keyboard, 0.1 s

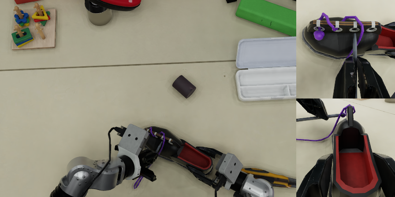R 115 894 187, -85 18 50, 51 1 86, 49. L 14 871 192, 60 69 40, 78 -40 -48, 5. Camera 930, 0 93 36, 100 0 0

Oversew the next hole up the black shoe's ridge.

R> x42 L> d3 w4 x5
